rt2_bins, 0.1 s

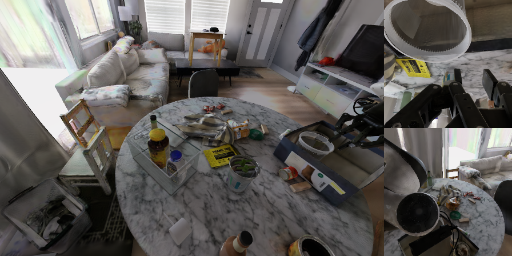R 391 -235 188, 31 51 -80, -90 43 -7, 33. Camera 431 387 515, 59 -52 -62, -63 -78 5

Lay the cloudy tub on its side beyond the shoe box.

0 127 125 128 129 127 128 161
